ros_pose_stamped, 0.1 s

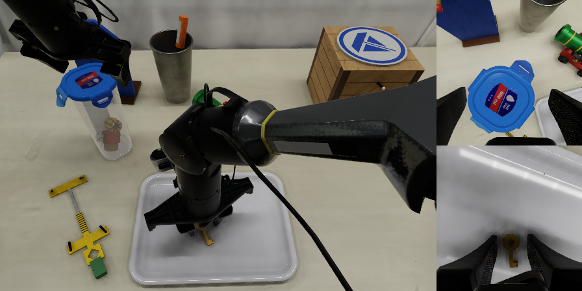R 233 30 16, 0 0 -100, 37 -93 0, 35. L 403 201 191, 33 -6 -94, -26 -96 -3, 99. Camera 20 10 484, 63 -1 -78, 1 -100 2
right_pose: {position: {x: 0.2334, y: 0.0298, z: 0.0157}, orientation: {x: 0.982, y: 0.189, z: -0.001, w: 0.001}}
right_gripper: {position: 0.0352}
left_pose: {position: {x: 0.4029, y: 0.2012, z: 0.1914}, orientation: {x: 0.977, y: -0.132, z: 0.169, w: 0.008}}
left_gripper: {position: 0.0988}

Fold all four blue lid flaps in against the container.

right_pose: {position: {x: 0.2354, y: 0.0278, z: 0.0135}, orientation: {x: 0.982, y: 0.190, z: 0.003, w: 0.000}}
right_gripper: {position: 0.0363}
left_pose: {position: {x: 0.4084, y: 0.2116, z: 0.2009}, orientation: {x: 0.963, y: 0.119, z: 0.232, w: -0.074}}
left_gripper: {position: 0.0994}
